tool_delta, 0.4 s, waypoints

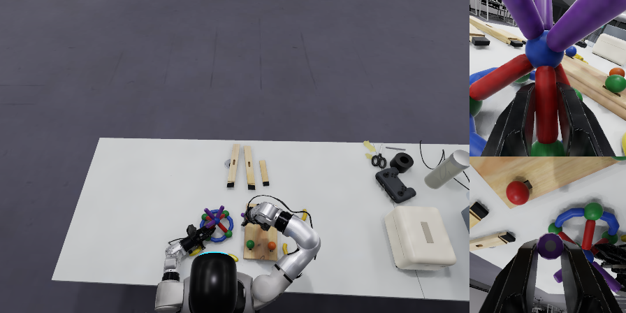R 52 1043 391, -22 93 29, -54 13 -83, 17. L -90 1132 378, 83 -1 56, 53 -33 -78, 17. Camera 1184, 0 84 54, 100 0 0

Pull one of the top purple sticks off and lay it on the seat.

R568471516480450529483 L500500500500500500483
